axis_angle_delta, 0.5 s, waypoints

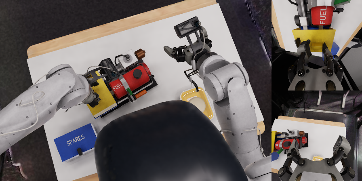R 451 -228 255, 79 16 -60, 17 -98 -4, 121. L 381 91 170, 5 -20 -98, -97 -25 0, 38. Camera 140 21 1270, 19 -6 -98, -29 -96 0

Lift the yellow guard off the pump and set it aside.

left position: 0.1 -0.1 5.3; rotation: -0.51 -0.76 -0.41 0.2; gripper: 0.1
